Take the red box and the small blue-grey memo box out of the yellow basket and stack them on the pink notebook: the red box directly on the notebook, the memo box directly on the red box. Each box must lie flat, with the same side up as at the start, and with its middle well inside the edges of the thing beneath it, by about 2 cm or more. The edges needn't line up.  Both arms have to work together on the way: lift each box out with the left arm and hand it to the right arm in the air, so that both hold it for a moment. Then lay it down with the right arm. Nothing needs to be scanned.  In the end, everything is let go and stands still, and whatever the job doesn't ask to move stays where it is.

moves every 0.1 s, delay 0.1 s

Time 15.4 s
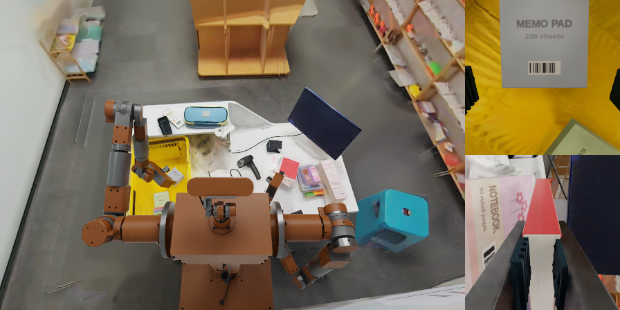C562 R571810387550529582515404524011e576792261 L420821388524594525572501431088e421678388

R499517502505499497490 L506524505
R499515502503500497490 L505521504
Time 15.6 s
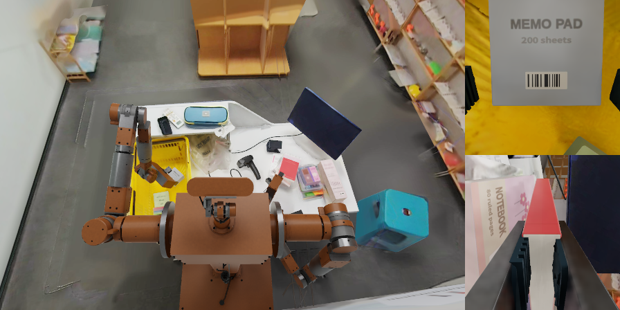C562 R571813388550524583513403520011e578793262 L422827390524594525572501431088e422684389

R500510501502500498490 L503514503
R500507501 L503508501
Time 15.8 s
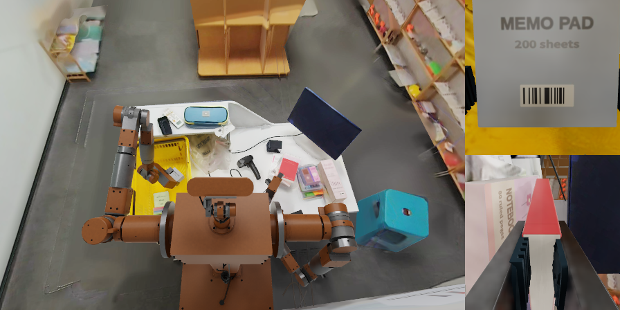C562 R571816388551521584511402518011e579794263 L423831390524594525572500431088e423687389

R500504501 L501504501
hold
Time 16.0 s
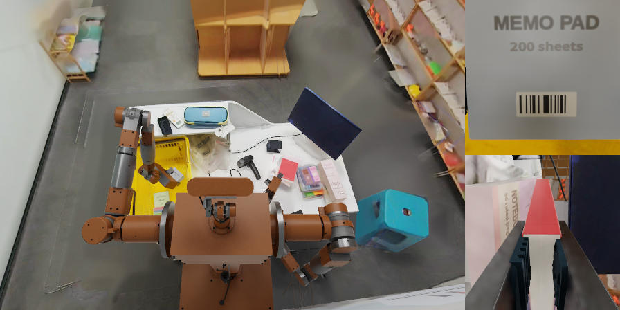C562 R571817388551521584511402517011e580794263 L423832391523594525572500431088e424688389

hold
hold
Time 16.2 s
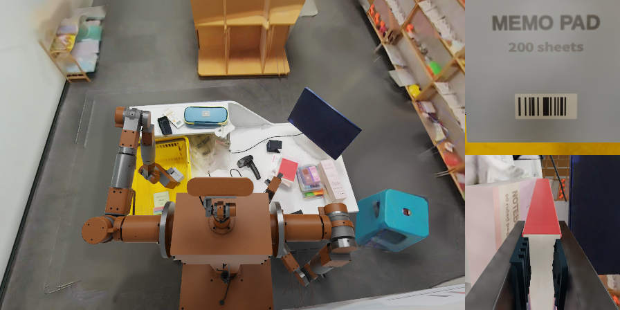C562 R571817389551520584511402517011e580794264 L423832391524594525572500431088e424689389

R500500500501500500540 L500500500500499500460
R500499500501500500540 L500500500500500500460
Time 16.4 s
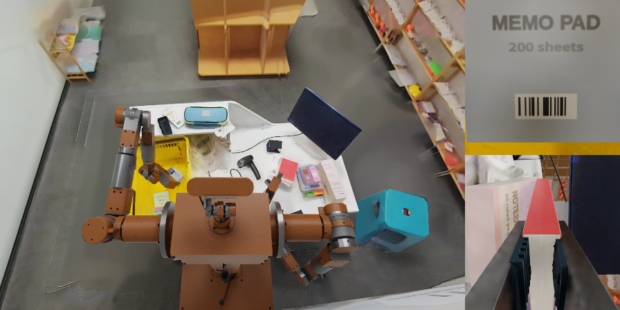C562 R571817389550520584511402517011e580794264 L423832391524594525572500431088e424689389

R500500500500500500540 L500500500500500500460
R500500500500500500540 L500500500500500500460
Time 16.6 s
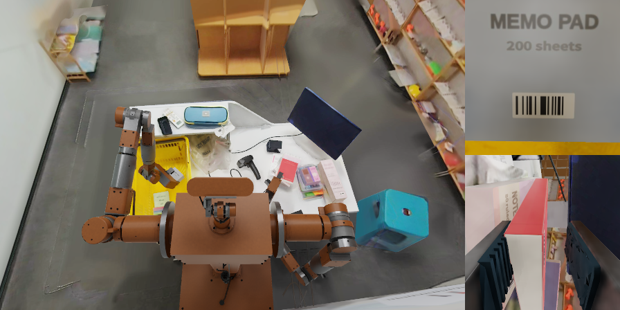C562 R571817389550520584511402517037e580794264 L423832391523594525573500431075e424689389

R500500500500500500540 L500500500500500500460
R500500500500500500533 L500500500500500500460
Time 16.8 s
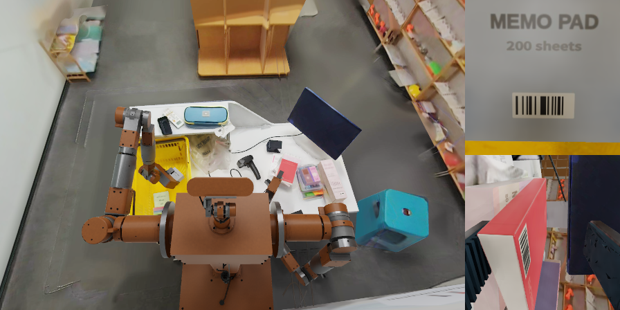C562 R571817389550520584511402517061e580794264 L423832391523594525573500431074e424689389

R500500500500500500520
R500500500500500500508
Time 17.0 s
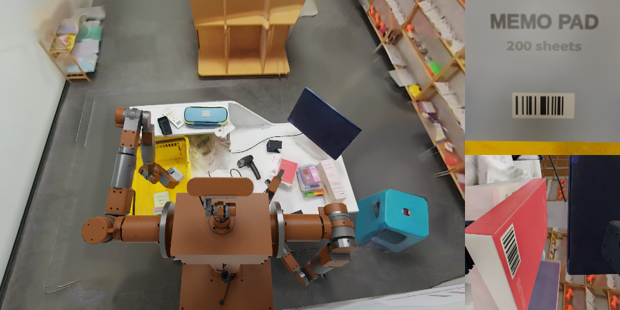C562 R571817389550520584511402517084e580794264 L423832391523594525573500431074e424689389

hold
hold
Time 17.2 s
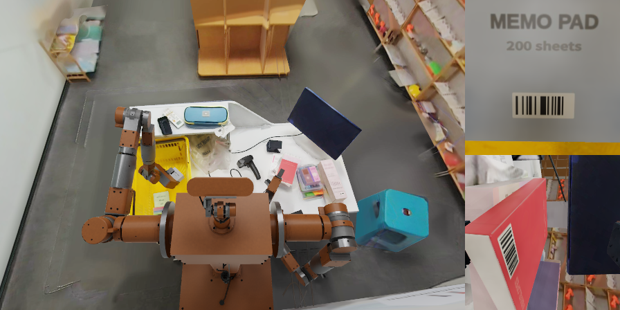C562 R571817389550520584511402517088e580794264 L423832391523594525573500431074e424689389

hold
R496499494 L499491499
R493498489 L499482498
R490495485 L499473499
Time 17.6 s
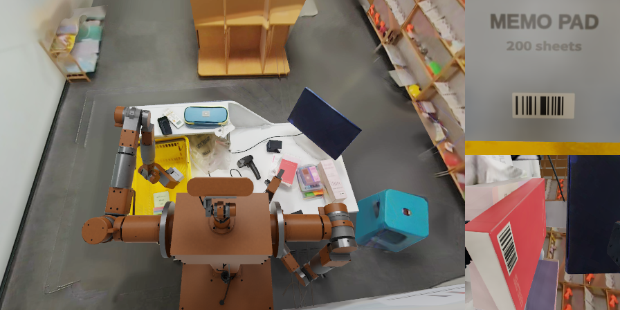C562 R571817387551519584510402516088e580794263 L423830390523594525573500431074e424686389

R489493482499499501500 L498467499
R487484485495496502500 L499459499501504500490
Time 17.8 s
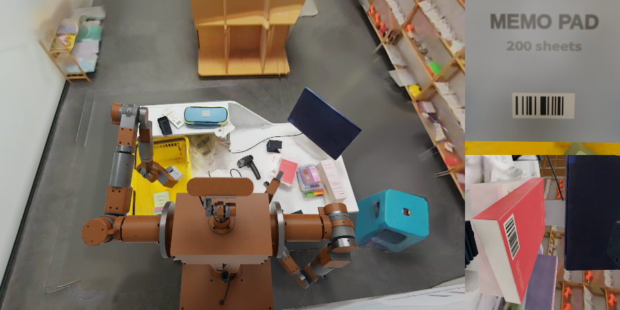C562 R568815384550519584510402517088e579793260 L423824390523594525572500431074e423680388

R486474488492494503500 L500453498501508500490
R485463494489492507500 L500446499501510500490
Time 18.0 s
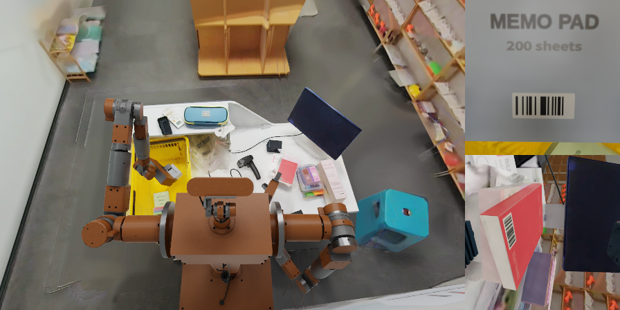C562 R565811381546525585511403522088e578791256 L423815389525594524569500428074e421670385

R483456499486489509500 L501441500501512500490e463432471
R482457503488486512500 L502438501501514500490e451430461
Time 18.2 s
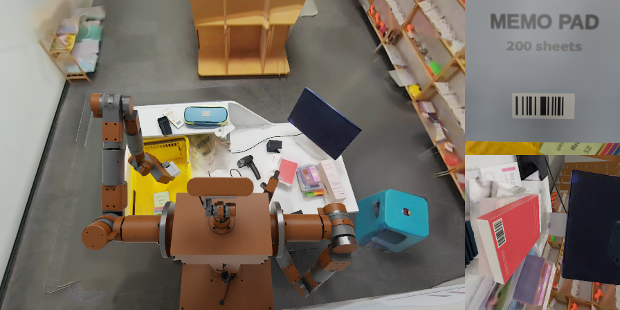C562 R561803380538536585514407533088e576789253 L423803387526594521562500422074e415657380

R480461507491484516500 L504436502501514499490
R478471510495483520500 L508441502501514499490
